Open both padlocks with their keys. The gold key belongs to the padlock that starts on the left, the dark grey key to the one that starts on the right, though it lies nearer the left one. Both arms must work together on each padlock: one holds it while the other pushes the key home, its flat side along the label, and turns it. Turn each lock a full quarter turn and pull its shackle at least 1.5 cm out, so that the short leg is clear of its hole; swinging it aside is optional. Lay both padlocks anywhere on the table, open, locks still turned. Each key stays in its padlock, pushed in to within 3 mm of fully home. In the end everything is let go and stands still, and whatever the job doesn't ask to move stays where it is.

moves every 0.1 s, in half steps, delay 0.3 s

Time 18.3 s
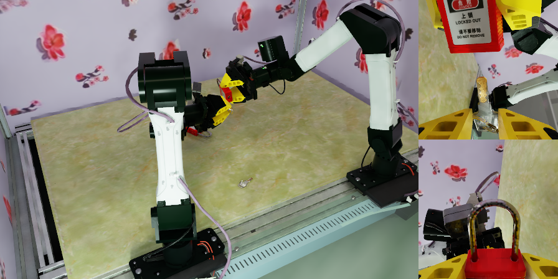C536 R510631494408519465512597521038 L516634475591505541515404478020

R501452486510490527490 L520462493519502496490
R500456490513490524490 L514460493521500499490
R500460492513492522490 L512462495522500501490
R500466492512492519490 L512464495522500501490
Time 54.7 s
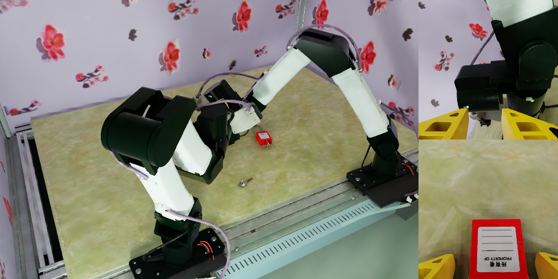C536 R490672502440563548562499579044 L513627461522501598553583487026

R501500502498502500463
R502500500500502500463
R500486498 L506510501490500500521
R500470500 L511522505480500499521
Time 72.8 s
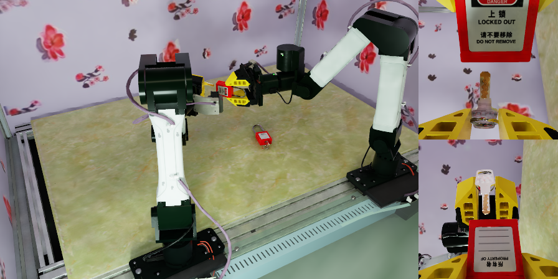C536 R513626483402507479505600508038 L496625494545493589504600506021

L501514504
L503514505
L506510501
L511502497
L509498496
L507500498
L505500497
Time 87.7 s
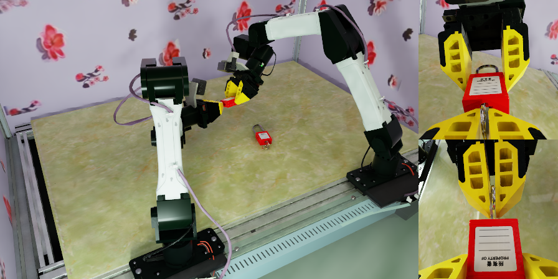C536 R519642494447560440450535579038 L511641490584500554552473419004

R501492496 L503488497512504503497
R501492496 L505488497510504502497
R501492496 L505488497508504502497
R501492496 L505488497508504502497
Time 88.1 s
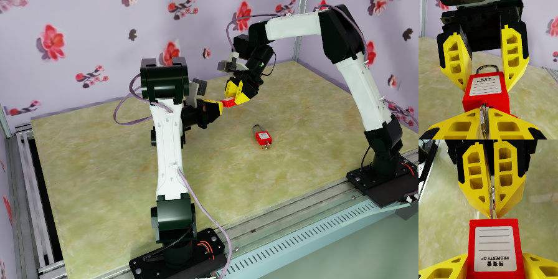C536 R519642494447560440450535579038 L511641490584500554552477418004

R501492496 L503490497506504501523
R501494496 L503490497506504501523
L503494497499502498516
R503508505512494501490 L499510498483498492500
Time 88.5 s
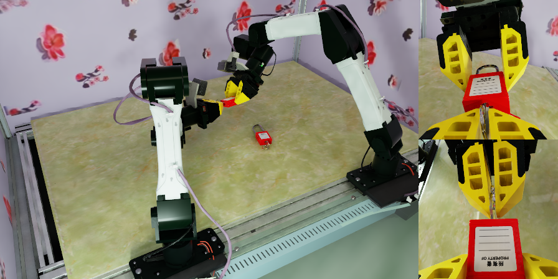C536 R518641494446558439451538579038 L511640490585499553552481417010

R502510507516494502490 L496512501480498491500
R502510509516494502490 L496512501480496491500
R502510509516494502490 L473514485481498493500
R502510507514494501490 L449514471483498494500
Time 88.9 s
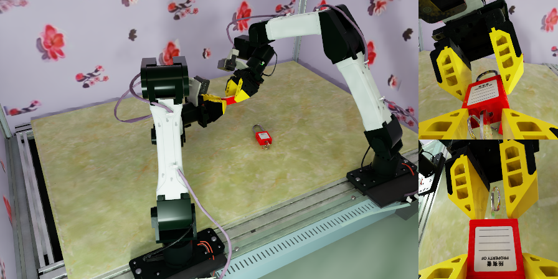C536 R518639493445555437453543577038 L512638490586497551550489414026

R501508506512496501490 L428514456487498495500
R500506508510498500490 L413506450493498496500
R500504508506500499490 L436496460
R481516502509496506490 L441490471500494500500
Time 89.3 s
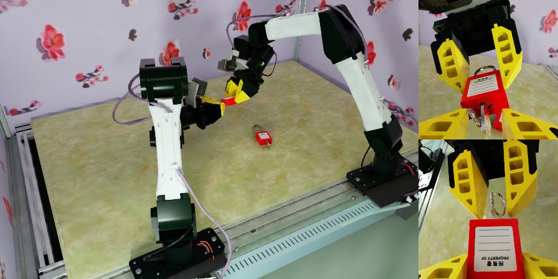C536 R519640493447557437451539578038 L507641487586498551550482416026

R464530495512492509490 L437490481498488500500
R447542487515488514490 L419492485498482500500
R440554484517484514490 L401490491500474500500
R437564487515484514490 L399492490500474500500
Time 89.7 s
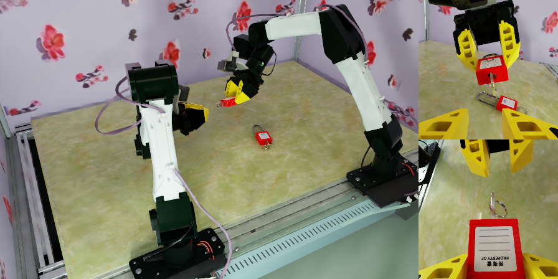C536 R517641493446559440449534579038 L497641483584498554553481417026

R438578491516486512490 L404492487499474498500
R435590497514486512490 L406490488499474498500
R433592498516486512490 L406492490499474498500
R433598498517486514490 L414494490499476498500
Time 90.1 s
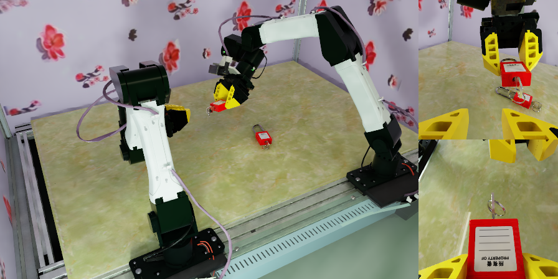C536 R509644489447560441439520576038 L482641483576498565564481425026

R435594499517488514490 L426494492499478498500
R440588502515490514490 L438496493499482498500
R455574506510494511490 L455496497499488498500
R463568510508494508490 L469496499499490498500
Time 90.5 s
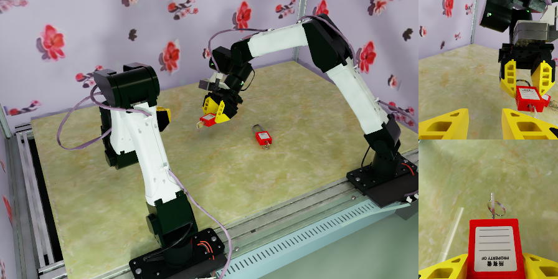C536 R501654486448562441431511572038 L469640482567498574573482434026

R469564509506496508490 L479496501499494498500
R470564507505496505490 L482498500499494498500
R473564502 L482496500499494498500
R477558501502498500490 L482496500499494498500
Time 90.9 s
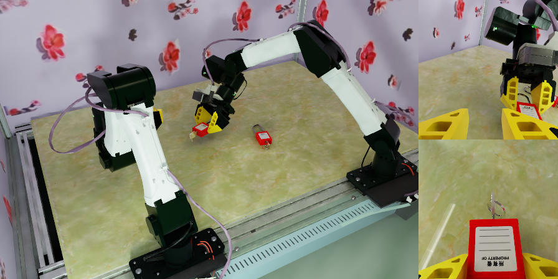C536 R496661486447563443428503570038 L465640481565498576575482436026

R483554504 L485498501
R486552507 L489498502
R488556507 L495498503
R490562506 L498498501
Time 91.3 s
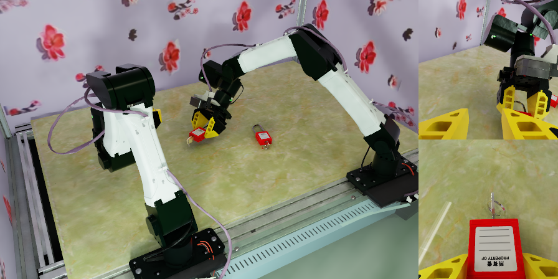C536 R494664485447563443427501568038 L464640481563498577576481437026

R493562504
R495556503
R496552501
R498550501
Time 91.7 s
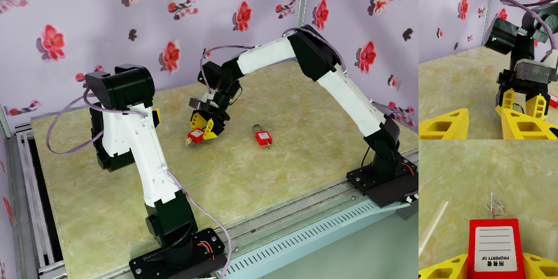C536 R493666486446563444427499568038 L463640481563498577576481437026

R498550500495500495490
R498550500495500495490
R500550500495500495490
R498542500
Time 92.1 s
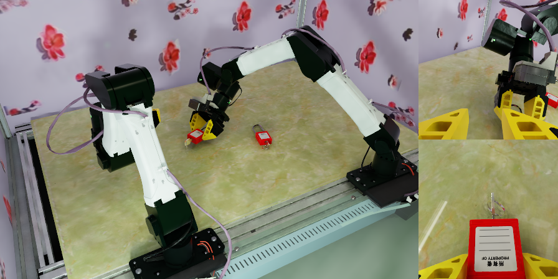C536 R493666486446563444427498568038 L463640481563498577576481437026

R498520501
R495504503
R497504503
R500504502
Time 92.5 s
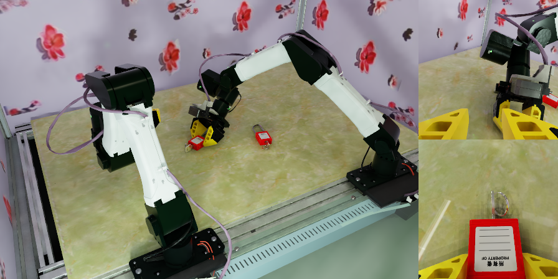C536 R493672485447563443427501568038 L463640481563497577576481438026

R500504502
hold
hold
R502504500
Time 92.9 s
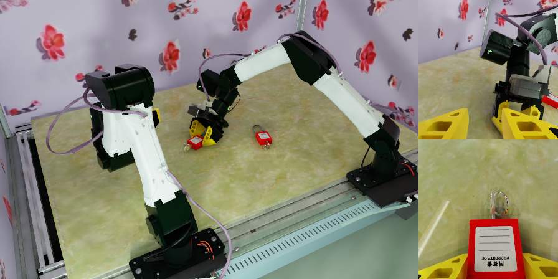C536 R493672486447563443427500568038 L463640481563497578576481438026

R504504499
R504504501
R502504499
R502504499
R504504501
R502502499
R502504499500502498521
R502502500500502498521
R504504499500502498519
R504502499
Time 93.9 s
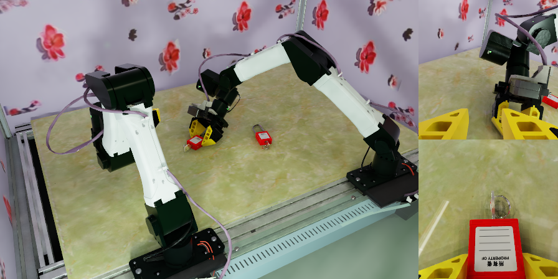C536 R492672486447562443427500568039 L463640481563497578576481438026

R504502499
R507502498
R515498506499500498510
R521494513499500496510
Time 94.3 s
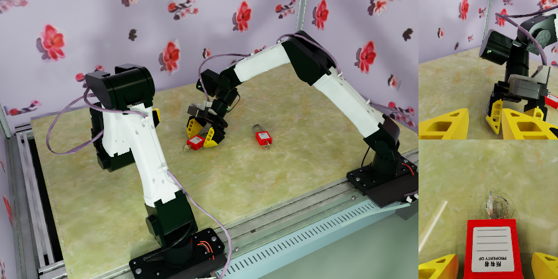C536 R492672486446562443427499568058 L463640481563498578576480438026

R524490520501500496505
R526490521
R529490524501500496495
R531492526501500496495
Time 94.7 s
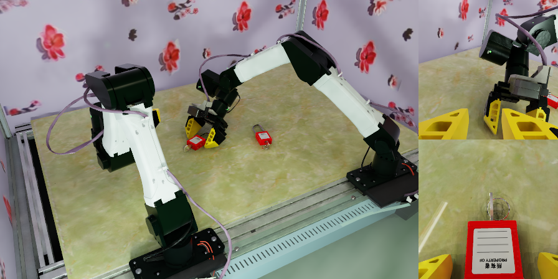C536 R492672486446561443427499568067 L463640481563498578576480438026

R531494526
R529494524
R529496524
R524496520
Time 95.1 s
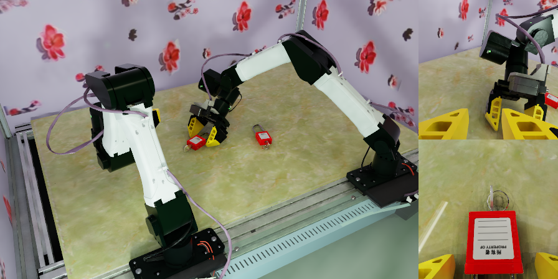C536 R494672488446561442427499568063 L463640481563498578576480438026

R521496515
R519496515
R518496512
R518496512
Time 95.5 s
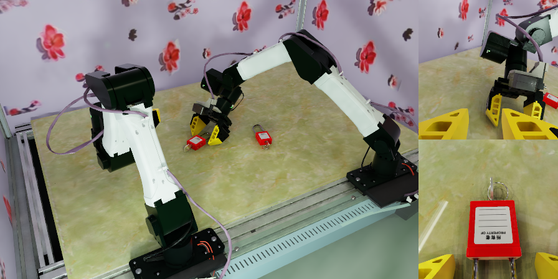C536 R495672489446561442426499568063 L463640481563498578576480438026

R518496512
R516496512
R512496509
R507496506
R501496502
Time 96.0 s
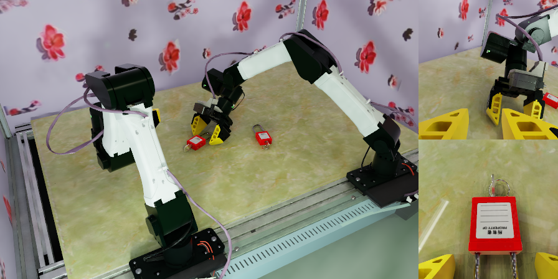C536 R497672490446561442426499567063 L463640481563498578576480438026

R500496500
R500496500
R498496500
R498496500
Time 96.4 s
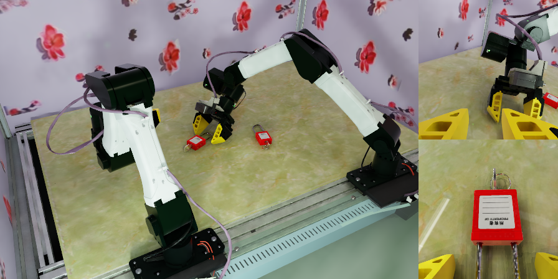C536 R498672491447562442426499567063 L463640481563498578576480438026

R498496500
R498496500
R498496500
R498496500
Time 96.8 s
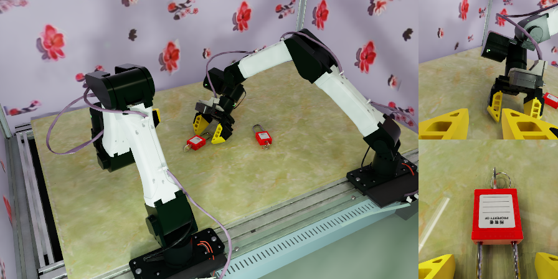C536 R498672491447563442426499567063 L463640481563498578576480438026

R496496499
R498496500500500502462
R498496500500500502462
R497498497500500502481
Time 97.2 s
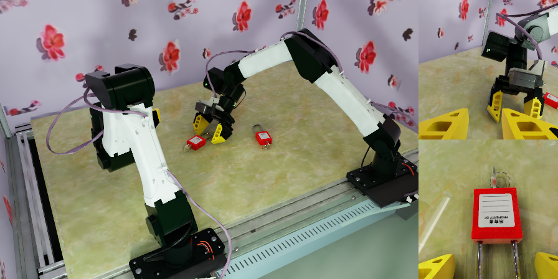C536 R498672491447563443426500568063 L463640481563498578576480438026

R497496497499500504495
R497496497499500504495
R497496497499498504495
R500504500499498504505
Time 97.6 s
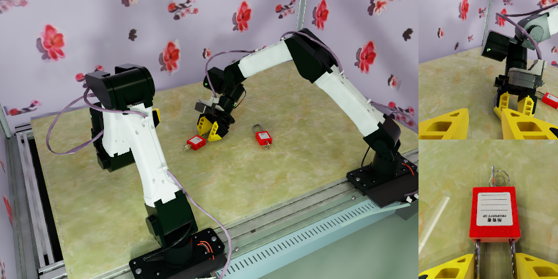C536 R498672491448563443427501568031 L463640481563498578576480438026

R501510504
R508510510
R515508516
R521508524
R524508526
R525508525
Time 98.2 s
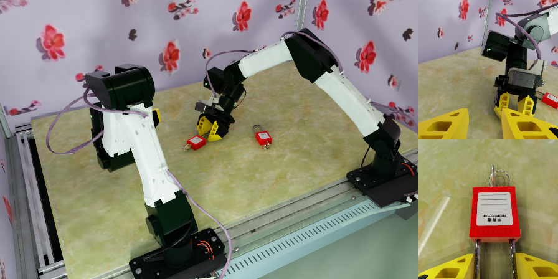C536 R498672492447563443427500568031 L463640481563498578576480438026

R523508522
R517502514
R512496511
R507494506500496502517
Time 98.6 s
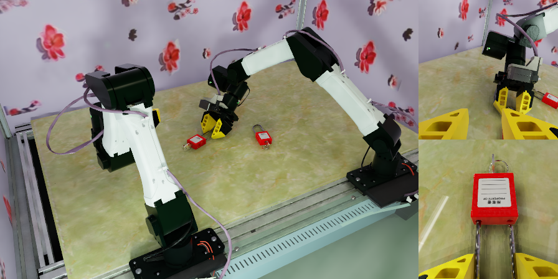C536 R502672496447563444428500569031 L463640481563498578576480438026

R503492505500498502517
R499474504499498504510
R498458508
R514422526
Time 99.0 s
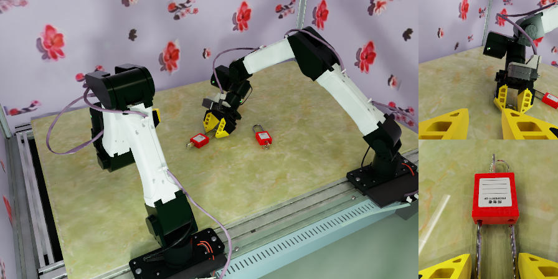C536 R504672496448563443427502569047 L463640481563498578576480438026

R527386543502498507500
R523398541504496509500
R517426523502496509500
R509460496501494506500
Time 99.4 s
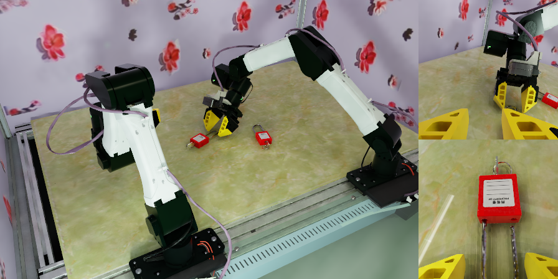C536 R505667499449564443428504569047 L463640481563498578576480438026

R503480488499494506500
R498482491501494506500
R496482491501494506500
R496482493501494506500
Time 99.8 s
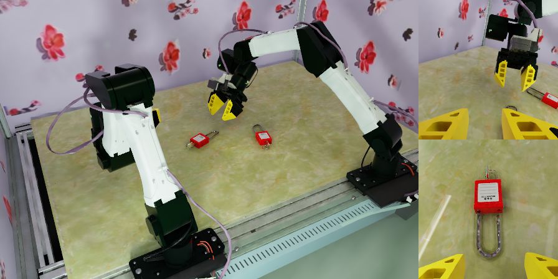C536 R508660503447564444429502570047 L463640481563498578576480438026

R493482496501496506500
R490482498501498506500
R490486498501500506500
R493490496
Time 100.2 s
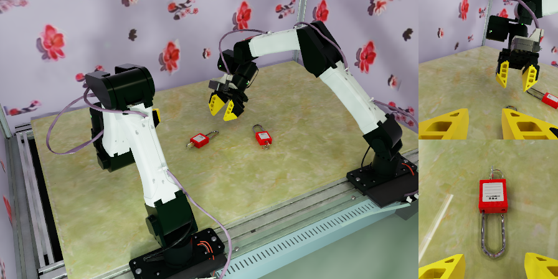C536 R509659503448564443427502569047 L463640481563498578576480438026

R495494497
R495498497
R497504497
R498506500
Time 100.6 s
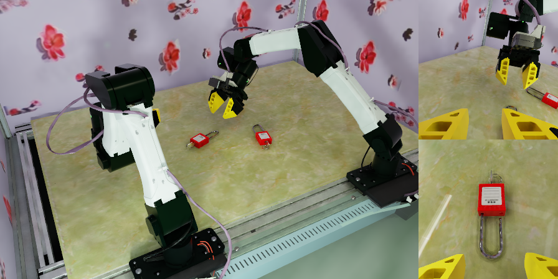C536 R508657503447563443427500568047 L463640481563498578576480438026

R498506501
R500506502
R500504502
R500504502
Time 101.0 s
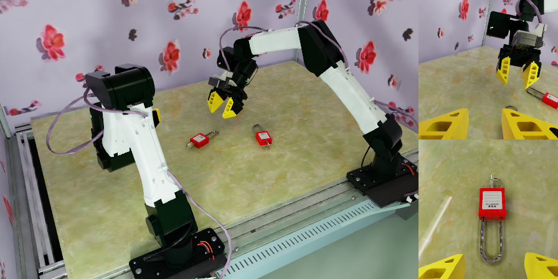C536 R508657502447563443427500568047 L463640481563498578576480438026

hold
hold
hold
hold
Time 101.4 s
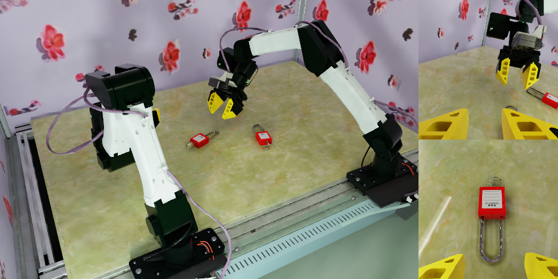C536 R508658502447563443427500568047 L463640481563498578576480438026

hold
hold
hold
hold
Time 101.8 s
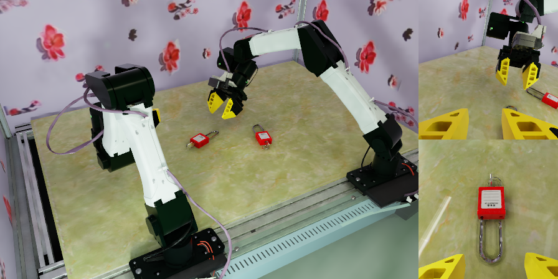C536 R508658502447563443427500569047 L463640481563498578576480438026

hold
hold
hold
hold
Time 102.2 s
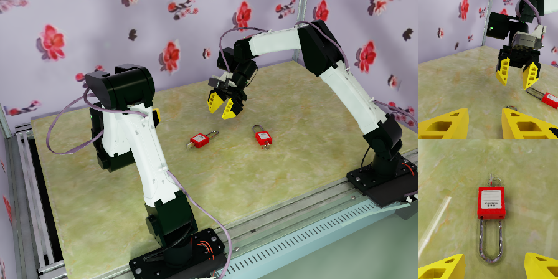C536 R508658502447563443427500569047 L463640481563498578576480438026

hold
hold
hold
hold
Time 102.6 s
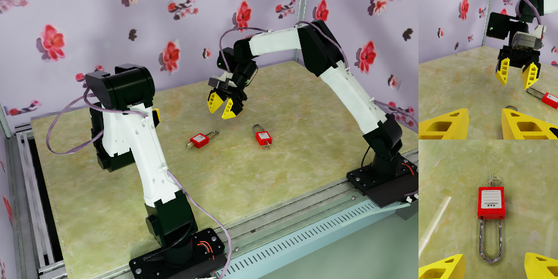C536 R508658502447563443427500569047 L463640481563498578576480438026

done
